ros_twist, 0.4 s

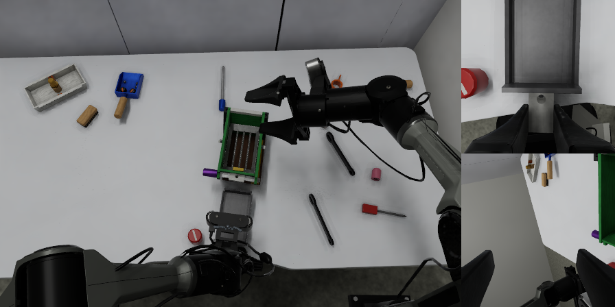R 355 -50 250, 18 91 -37, -25 -33 -91, 81. L 127 12 35, 25 -6 -97, -15 -99 3, 24. Camera 9 2 853, 40 0 -92, -1 -100 -1

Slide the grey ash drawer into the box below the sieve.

right_twist: {linear: {x: 0.000, y: 0.000, z: 0.000}, angular: {x: 0.00, y: 0.00, z: 0.00}}
right_gripper: {position: 0.081}
left_twist: {linear: {x: 0.026, y: -0.001, z: -0.007}, angular: {x: 0.00, y: 0.00, z: 0.00}}
left_gripper: {position: 0.000}
